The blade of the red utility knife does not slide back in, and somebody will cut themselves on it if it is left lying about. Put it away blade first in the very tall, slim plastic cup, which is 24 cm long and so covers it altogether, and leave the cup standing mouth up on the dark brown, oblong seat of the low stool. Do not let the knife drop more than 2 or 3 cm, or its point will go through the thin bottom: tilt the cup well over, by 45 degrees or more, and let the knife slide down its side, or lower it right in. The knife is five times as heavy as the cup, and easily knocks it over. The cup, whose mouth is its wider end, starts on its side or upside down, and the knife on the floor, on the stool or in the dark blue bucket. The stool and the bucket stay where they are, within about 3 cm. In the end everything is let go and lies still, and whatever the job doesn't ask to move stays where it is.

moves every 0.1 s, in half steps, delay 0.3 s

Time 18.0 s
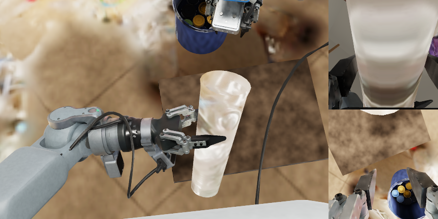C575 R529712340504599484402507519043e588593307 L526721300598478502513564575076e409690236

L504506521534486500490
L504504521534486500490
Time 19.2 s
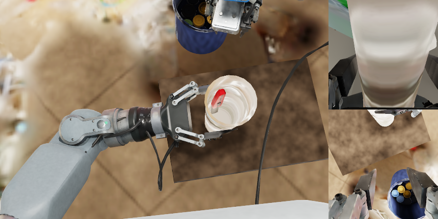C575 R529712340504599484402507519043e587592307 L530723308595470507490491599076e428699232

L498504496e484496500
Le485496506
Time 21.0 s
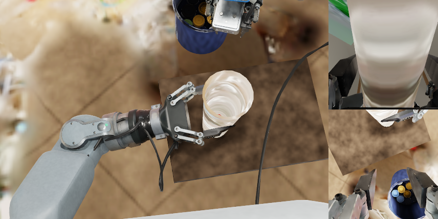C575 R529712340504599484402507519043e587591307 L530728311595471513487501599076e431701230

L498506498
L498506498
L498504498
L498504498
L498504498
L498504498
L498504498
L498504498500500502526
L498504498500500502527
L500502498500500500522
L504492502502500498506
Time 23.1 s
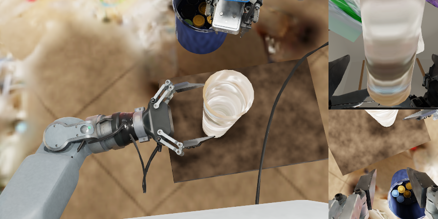C575 R529712340504599484402507519043e587591307 L521728309595472512487500599101e426699228

L466476494
L450456493
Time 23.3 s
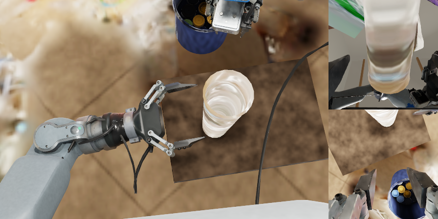C575 R529712340504599484402507519043e587591307 L515727308595472513487500599101e423698227

L462468498
L492486499
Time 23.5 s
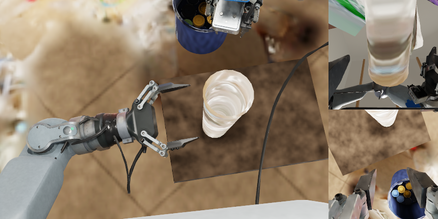C575 R529712340504599484402507519043e587591307 L512725308595472512487501599101e420697225

L502498498
hold
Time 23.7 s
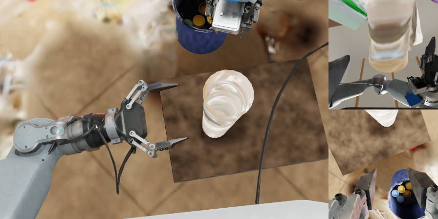C575 R529712340504599484402507519043e587591307 L508722308595472513487500599101e417696224

hold
hold
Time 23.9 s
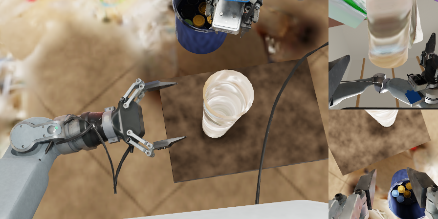C575 R529712340504599484402507519043e587591307 L508721308595472513487500599101e416696223

hold
hold
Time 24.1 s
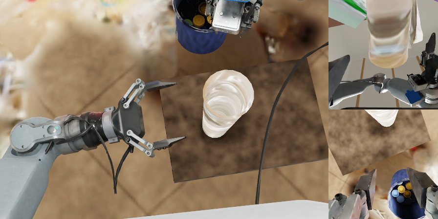C575 R529712340504599484402507519043e587591307 L508721308595472513487500599101e416696223

hold
hold
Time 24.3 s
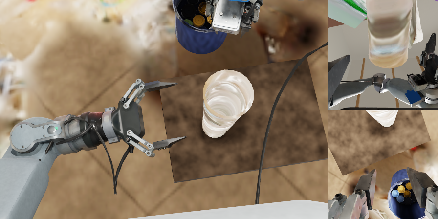C575 R529712340504599484402507519043e587591307 L508721307595472513487500599101e416696223

hold
hold
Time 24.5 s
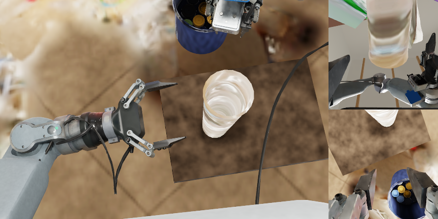C575 R529712340504599484402507519043e587591307 L508721307595472513487500599101e416696223

hold
hold
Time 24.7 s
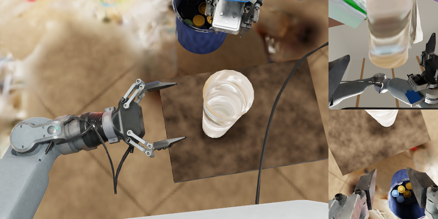C575 R529712340504599484402507519043e587591307 L508721307595472513487500599101e416696223

hold
hold
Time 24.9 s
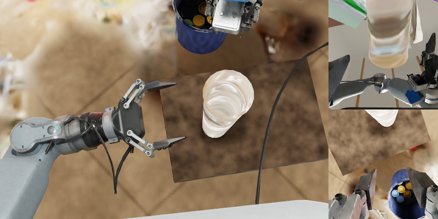C575 R529712340504599484402507519043e587591307 L508721307595472513487500599101e416696223

done
